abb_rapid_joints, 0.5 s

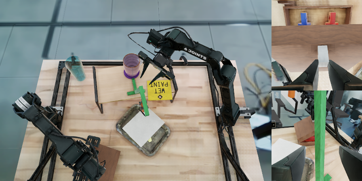R joints -34 120 114 -78 -73 -100, 108 -30 296, -76 59 -28, 52 81 28, 44. L joints -42 103 88 -72 -1 152, -221 198 160, -2 -7 -100, 97 -23 0, 12. Camera -312 4 1072, 43 1 -91, 1 -100 -1
T_ROB_R: MoveAbsJ [-34.2,119.6,114.1,-78.2,-73.1,-99.6], vmax, fine, tool0;
T_ROB_R: g_MoveTo 44.0;
T_ROB_L: MoveAbsJ [-42.2,103.0,87.6,-71.8,-0.9,152.2], vmax, fine, tool0;
T_ROB_L: g_MoveTo 12.0;

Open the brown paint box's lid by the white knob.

T_ROB_R: g_MoveTo 45.3;
T_ROB_L: MoveAbsJ [-40.5,106.9,94.7,-73.4,-1.5,153.9], vmax, fine, tool0;
T_ROB_L: g_MoveTo 9.0;
